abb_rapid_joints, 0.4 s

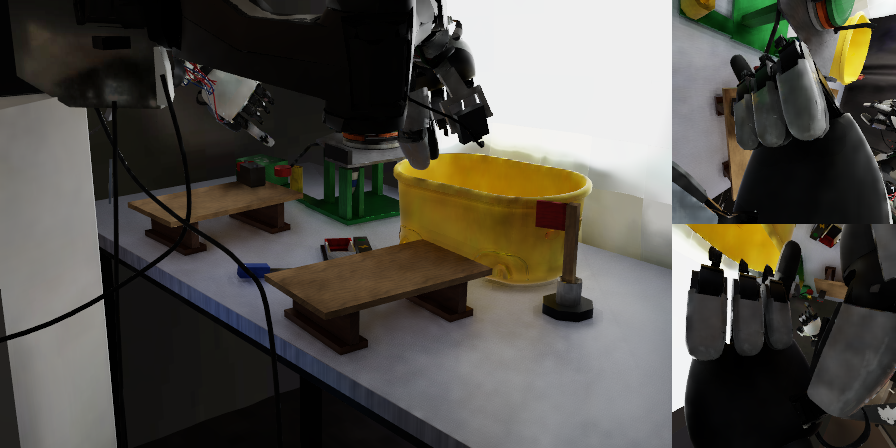R joints 8 -20 23 -11 -29 -65, 315 -179 212, -16 31 -94, -88 -48 -1, 40, tips 33 107 75, 35 42 81, 22 77 10, 38 76 -3, 52 74 -17. L joints 96 -40 82 -149 83 -94, 432 399 139, 30 22 -93, 13 -97 -19, 70, tips 29 -116 77, 31 -21 80, 21 -71 12, 36 -70 -1, 51 -70 -13. Camera -400 -886 438, 60 74 -30, 78 -63 0
T_ROB_R: MoveAbsJ [7.5,-19.7,23.4,-10.7,-29.3,-64.8], vmax, fine, tool0;
T_ROB_R: g_MoveTo 40.1;
T_ROB_R: Set_thumb [32.9,106.7,75.4];
T_ROB_R: Set_index [35.2,41.6,80.8];
T_ROB_R: Set_middle [22.3,77.3,9.7];
T_ROB_R: Set_ring [38.2,75.7,-3.1];
T_ROB_R: Set_little [51.7,74.0,-17.4];
T_ROB_L: MoveAbsJ [96.1,-40.3,82.1,-149.2,83.1,-94.3], vmax, fine, tool0;
T_ROB_L: g_MoveTo 69.8;
T_ROB_L: Set_thumb [29.4,-116.0,76.9];
T_ROB_L: Set_index [30.6,-20.7,80.3];
T_ROB_L: Set_middle [21.3,-70.9,11.7];
T_ROB_L: Set_ring [35.5,-69.9,-0.6];
T_ROB_L: Set_little [51.1,-69.6,-12.8];

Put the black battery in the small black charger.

T_ROB_R: g_MoveTo 45.5;
T_ROB_R: Set_thumb [33.0,106.3,75.4];
T_ROB_R: Set_index [35.3,42.4,80.6];
T_ROB_R: Set_ring [38.3,75.8,-3.1];
T_ROB_L: MoveAbsJ [91.8,-39.6,79.5,-145.2,86.7,-88.8], vmax, fine, tool0;
T_ROB_L: g_MoveTo 76.2;
T_ROB_L: Set_thumb [29.5,-115.4,76.9];
T_ROB_L: Set_index [30.7,-21.4,80.2];
T_ROB_L: Set_little [51.2,-69.6,-12.7];
